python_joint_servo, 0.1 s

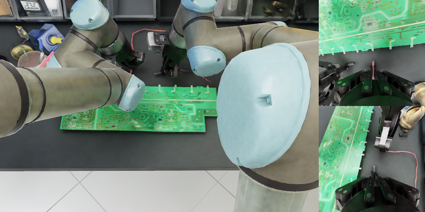R joints 99 -66 110 -139 -77 91, 534 -26 32, 3 24 -97, 99 14 7, 7. L joints 57 -66 118 -159 -95 -23, 553 78 29, 20 -22 -95, 19 96 -18, 6. Camera 0 -6 847, 45 0 -89, 0 -100 0
right.servo_j([1.724, -1.148, 1.921, -2.418, -1.343, 1.594])
right.gripper.move(0.007)
left.servo_j([0.993, -1.154, 2.056, -2.778, -1.653, -0.404])
left.gripper.move(0.006)

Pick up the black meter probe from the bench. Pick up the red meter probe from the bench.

right.servo_j([1.720, -1.143, 1.920, -2.425, -1.342, 1.590])
right.gripper.move(0.000)
left.servo_j([0.990, -1.147, 2.046, -2.772, -1.646, -0.406])
left.gripper.move(0.000)
